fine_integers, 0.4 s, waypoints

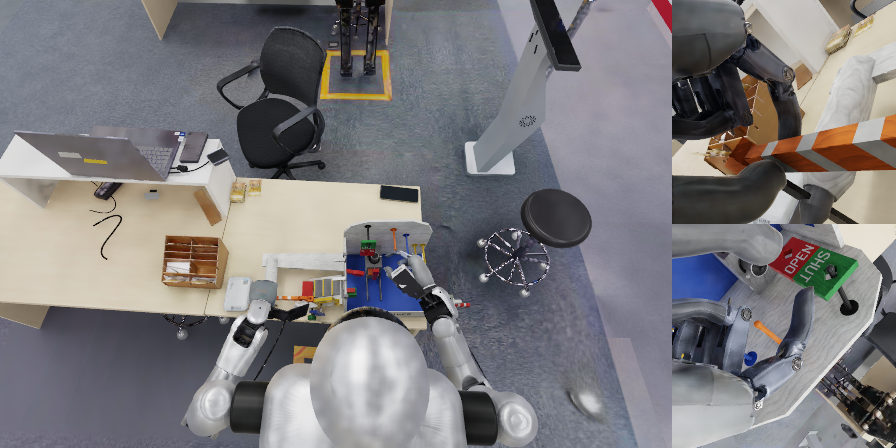R 387 -79 340, 22 87 -45, 96 -11 26, 27, tips 45 125 104, 42 159 117, 15 109 55, -1 115 59, -24 114 57. L 335 284 124, 10 26 -96, -100 3 -9, 8, tips 39 -124 82, 42 -132 123, 17 -105 64, 1 -110 63, -23 -110 63. Camera -19 39 1316, 47 3 -88, 4 -100 -1
38655,-7908,33962,-15923,-16733,-12377,2708,4504,12486,10377,4159,15874,11665,1535,10894,5477,-71,11535,5931,-2432,11385,5720,33499,28410,12377,-20150,20558,1759,842,3874,-12370,8205,4204,-13162,12348,1685,-10517,6391,115,-10992,6321,-2254,-11011,6258

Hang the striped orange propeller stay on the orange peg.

38639,-7911,33988,-15935,-16733,-12378,3106,4488,12531,10331,4152,15806,11660,1535,10894,5476,-71,11537,5921,-2432,11385,5720,33564,29209,14294,-20125,20535,1743,0,3880,-12365,8228,4204,-13162,12348,1685,-10517,6391,115,-10992,6321,-2254,-11011,6258
